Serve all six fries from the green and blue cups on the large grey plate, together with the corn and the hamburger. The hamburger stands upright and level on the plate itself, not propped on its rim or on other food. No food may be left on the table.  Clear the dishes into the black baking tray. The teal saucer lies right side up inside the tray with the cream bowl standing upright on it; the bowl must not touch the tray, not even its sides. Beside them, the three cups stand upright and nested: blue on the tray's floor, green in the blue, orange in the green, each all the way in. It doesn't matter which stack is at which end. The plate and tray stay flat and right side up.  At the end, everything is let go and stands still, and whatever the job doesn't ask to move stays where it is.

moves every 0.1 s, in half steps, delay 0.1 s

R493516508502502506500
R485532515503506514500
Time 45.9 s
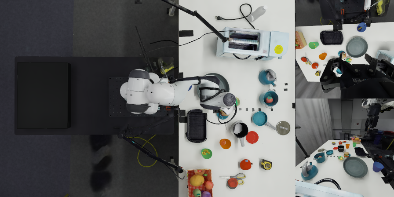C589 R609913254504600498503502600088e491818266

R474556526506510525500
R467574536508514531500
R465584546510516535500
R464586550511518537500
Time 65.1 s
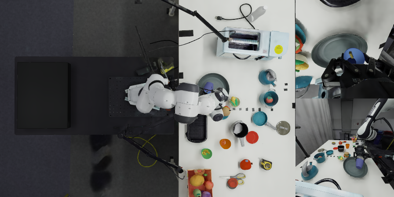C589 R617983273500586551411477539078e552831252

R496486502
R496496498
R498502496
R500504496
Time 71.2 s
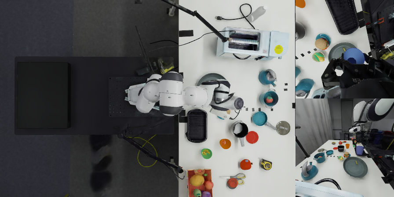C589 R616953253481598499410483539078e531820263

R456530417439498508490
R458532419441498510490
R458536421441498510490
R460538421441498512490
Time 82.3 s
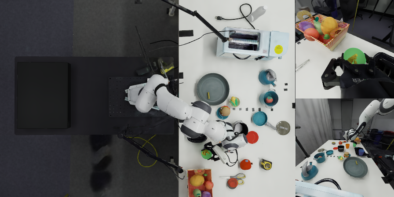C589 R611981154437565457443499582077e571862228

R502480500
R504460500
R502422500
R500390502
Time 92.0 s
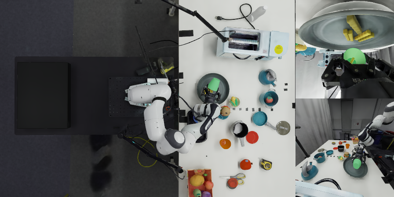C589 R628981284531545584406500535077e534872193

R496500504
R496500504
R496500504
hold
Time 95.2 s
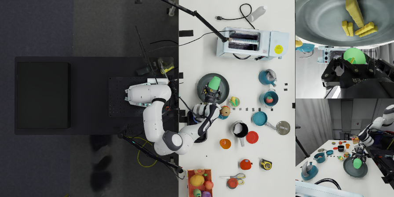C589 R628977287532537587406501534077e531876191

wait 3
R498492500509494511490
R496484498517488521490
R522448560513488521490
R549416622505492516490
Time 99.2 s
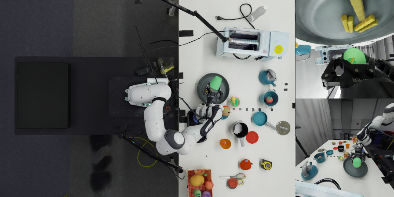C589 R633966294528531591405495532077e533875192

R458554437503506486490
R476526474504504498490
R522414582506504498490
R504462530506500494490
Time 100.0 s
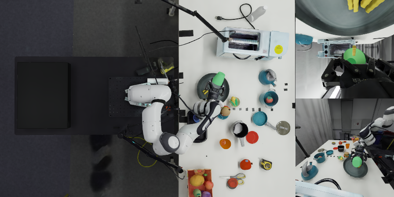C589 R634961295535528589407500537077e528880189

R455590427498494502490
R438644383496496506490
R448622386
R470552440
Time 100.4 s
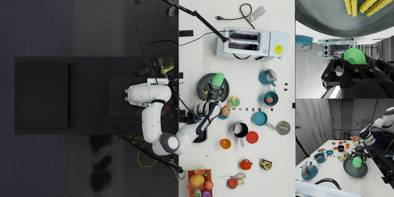C589 R629971287535530589407499537077e526881188

R489512487502494496490
R495504510500490498490
R495506512500490498490
R498508506498492498490
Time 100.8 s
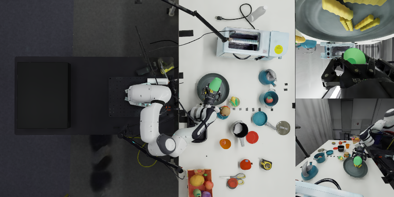C589 R628971286535527590407499536077e523883187

R498510498
R496512494
R495510492
R492506493
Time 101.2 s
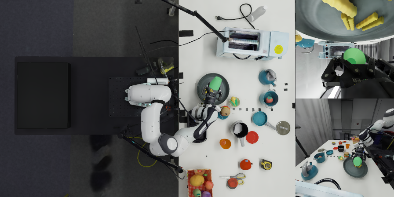C589 R629972286533528590406500534077e525883188

R494502496
R496500500
hold
R498498502
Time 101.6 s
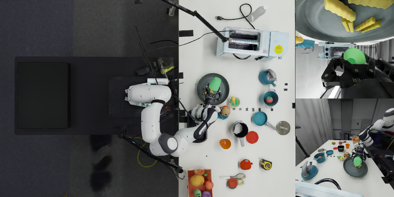C589 R628973285532529590406500534077e525882188

R498498504
R498498504
R498498504
R498498504
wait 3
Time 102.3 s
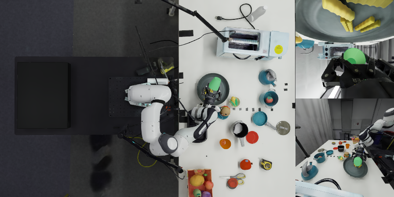C589 R628973286532528590406500534077e525882188

hold
hold
R502482498492502505490
R502466496485504511490
R499444490472506520490
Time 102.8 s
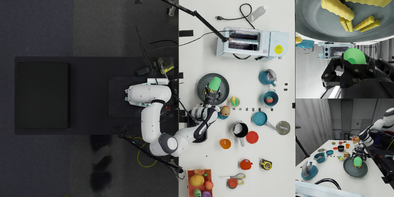C589 R628972286533529590406499534077e525878189

R491430483462508529490
R480430470453508537490
R469438460447508540490
R462454447443510542490
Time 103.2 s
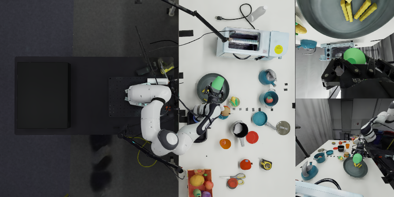C589 R629960285531546583408494538077e525860197

R458466437443512544490
R455476431443512544490
R455480425445512544490
R458484419445512542490
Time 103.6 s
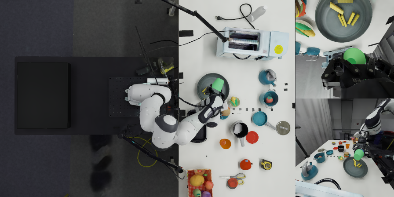C589 R625954279524569568411487544077e523835218

R460486413445514542490
R460490411445514542490
R463492407443512542490
R467490405445512540490
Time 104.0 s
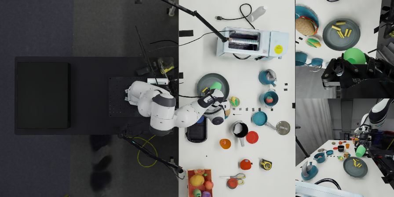C589 R618952270511587548416482551077e520822240

R479480406447512536490
R491466407450514532490
R499456408452514529490
R503450408450514526490
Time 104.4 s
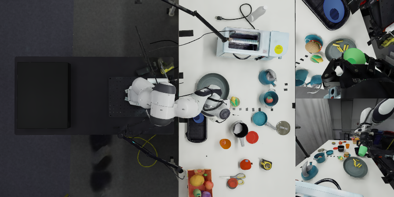C589 R609954260491596525422478559077e521819251

R505448408450514526490
R507448408448514524490
R511448407448514524490
R511448407446512524490
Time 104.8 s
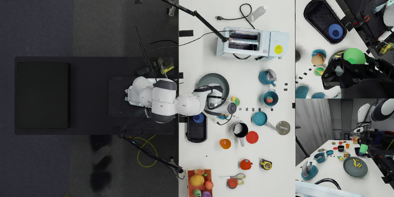C589 R604951250475597505429478567077e523819256

R511448405446512524490
R513448405446512524490
R513448405444510524490
R515452407444510524490
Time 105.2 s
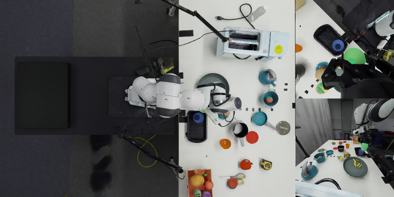C589 R598949240458589486436481574077e530820263

R515456409442508524490
R516472411442508524490
R516486411442506526490
R522514421448504520490
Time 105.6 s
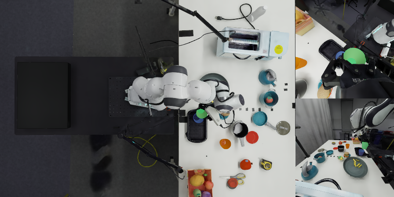C589 R593948230443576469441488580077e540824275

R525538432457504515490
R534558450467502508490
R543574465478502500490
R550576476486502493490
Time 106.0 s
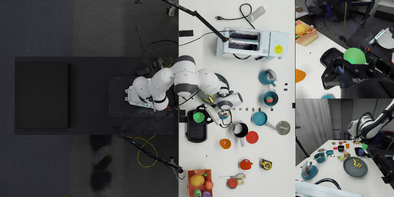C589 R590957223434563458443495582077e552833288

R551568482493500489490
R555556486497500488490
R561540492501498484490
R561552494503498482490
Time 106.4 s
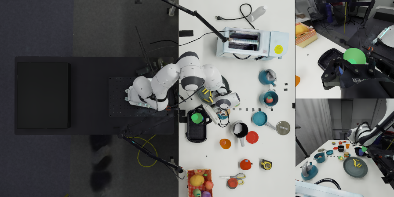C589 R589963222432558456444496583078e559841294

R558560496503498480490
R556566496503498480490
R556566498503498480490
R554566500503498482490
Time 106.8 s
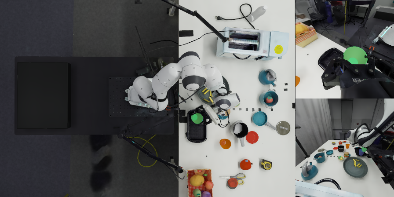C589 R589965221431557456444497583077e561844295

R558566502505498480490
R550542496501498486490
R552530500503498484490
R548526503505498484490
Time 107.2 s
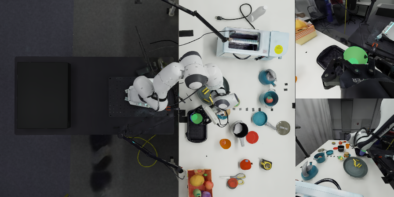C589 R591974221433559456444498583076e565848296

R546514501505498486490
R548502501503498486490
R550496504505498486490
R552492504505498486490
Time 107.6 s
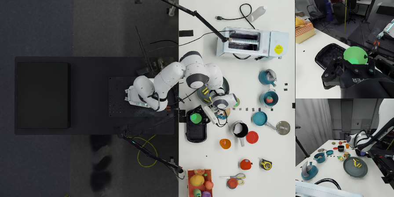C589 R590976221433559456444498583076e566850297

R552492504505498484490
R546492503505498486490
R532490504505500490490
R518492507504502494490
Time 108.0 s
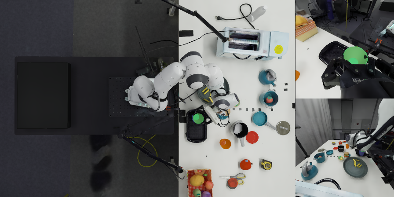C589 R596976220436563455442500582076e566849296

R506494506
R498496504
R494498504
R492498501
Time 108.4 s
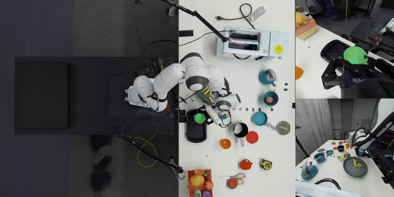C589 R597975221438565457443500582076e566848294

R492500499
R492498499
R492498497
R492498497
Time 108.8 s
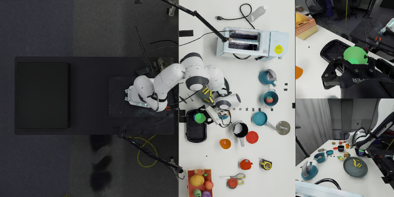C589 R597976221437565457443499582076e565848294

R494498498
R496498498
hold
hold
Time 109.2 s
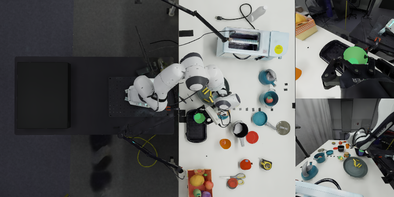C589 R596976221437565457443499582076e565848294

hold
hold
hold
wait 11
R502500500500498500514
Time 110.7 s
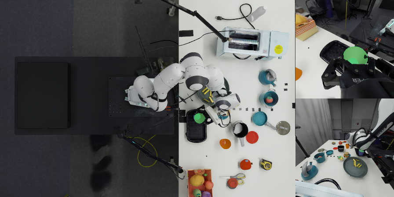C589 R596975221437564457443500582076e565848295

R502500500500498500513
R502500500500500500513
R500502498500500500506
R500502498
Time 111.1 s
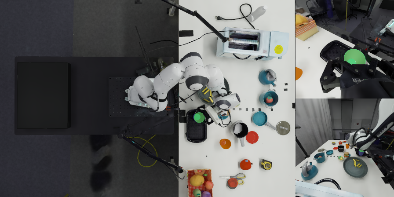C589 R596975221437564456443500582088e565848295

hold
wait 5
R502472500
R502442500
R502402502
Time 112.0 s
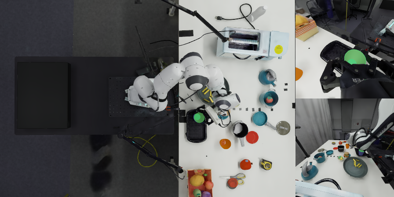C589 R596973220437564456443501582088e564846295

R501374508
R499400514506498498500
R495436518508500499500
R489472515510500501500
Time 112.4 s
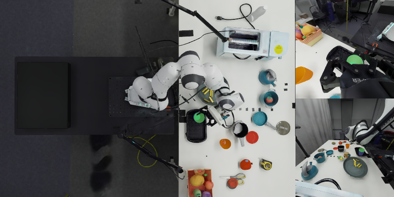C589 R598959220438563454443503582088e559842295

R485492509508500503500
R486498505506498502500
R488498503
R492496505
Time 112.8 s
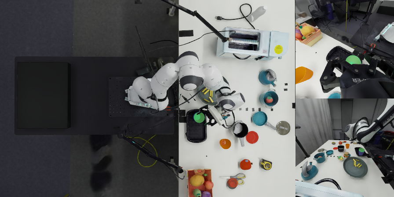C589 R597958220437564456443501582088e557839294

R496496506
R500496506
R502498504
hold
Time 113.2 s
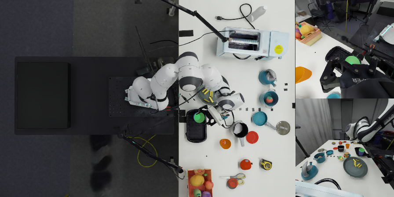C589 R596958221437565457443500582088e556838293

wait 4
R506498498e502504504
R520486499498498496500e496498504
R542466503499496488500e484488501
R570440505502494478500e470476498
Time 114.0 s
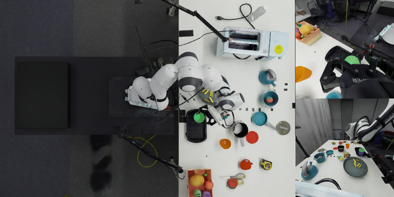C589 R597957221438565456442500582088e554837293

R598414509502492468500e455464491
R617388512507492460500e441454480
R627368515511490455500e432446467
R631350515514490451500e425442453
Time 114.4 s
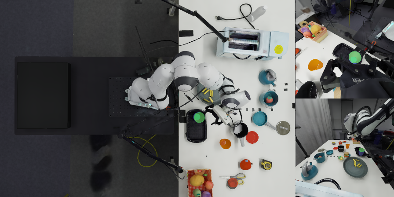C589 R612943223451574454440509579088e548832292

R629336513518490447500e420440438
R624330509522490445500e419442424
R616328500526492446500e423446406
R607336488530492448500e432454391
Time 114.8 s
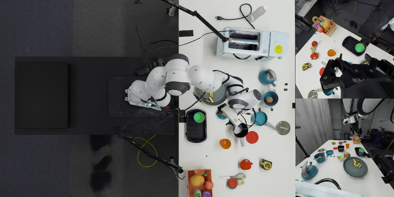C589 R629919224474587458439519577088e537824284

R598352473534494450500e443462374
R589376458537496455500e456474360
R582408444539498461500e475488350
R579444431538500467500e495502345
